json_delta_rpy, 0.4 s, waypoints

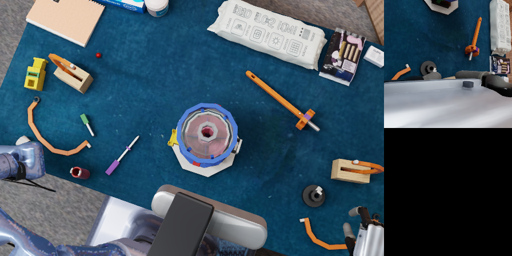R 308 -386 283, 39 51 -77, 88 2 47, 20, tips -23 86 132, -28 124 131, -29 84 76, -47 87 73, -63 88 64. L 182 664 128, 79 48 -37, -54 84 -5, 45, tips 33 76 136, 38 140 133, 36 85 76, 53 87 71, 71 91 66. Camera 214 -22 1363, 16 6 -99, 35 -94 0

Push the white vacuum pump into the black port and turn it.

{"right": {"position": {"x": 0.0, "y": 0.9, "z": 0.5}, "rotation": {"roll": 0.1, "pitch": 0.0, "yaw": 0.0}, "grip": 0.27, "thumb": {"thumb_x": 0.1, "thumb_y": 0.7, "thumb_z": -0.3}, "index": {"index_x": 0.1, "index_y": -0.7, "index_z": -0.3}}, "left": {"position": {"x": 18.0, "y": -123.8, "z": -62.5}, "rotation": {"roll": -4.0, "pitch": 2.4, "yaw": 18.6}, "grip": 0.53, "thumb": {"thumb_x": 0.0, "thumb_y": 0.8, "thumb_z": -0.2}}}
